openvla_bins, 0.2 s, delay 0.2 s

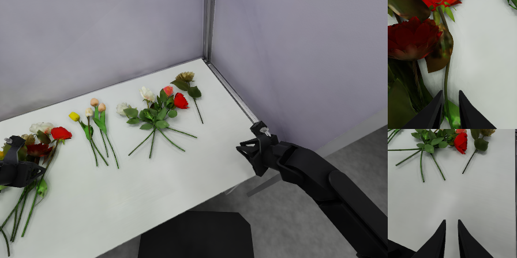R 143 55 518, -55 -16 82, 71 -61 36, 16. L -511 137 567, 6 14 99, 99 10 -7, 21. Base. Camera 607, 1 -50 -87

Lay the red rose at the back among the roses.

128 128 128 128 128 128 42 126 126 128 128 127 129 56 128 128 128
